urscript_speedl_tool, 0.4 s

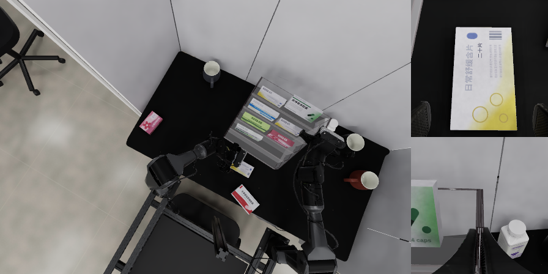R 428 751 159, 50 42 76, 84 0 -55, 2. L 142 1020 56, 49 82 -28, -50 0 -86, 82. Camera 1065, 0 98 17, 100 0 0

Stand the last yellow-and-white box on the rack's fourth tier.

speedl(in_tool([0.000, 0.000, 0.000, 0.00, 0.00, 0.00]), a=5) # right
rq_move(255) # right
speedl(in_tool([-0.013, -0.002, 0.050, -0.01, 0.01, -0.01]), a=5) # left
rq_move(138) # left
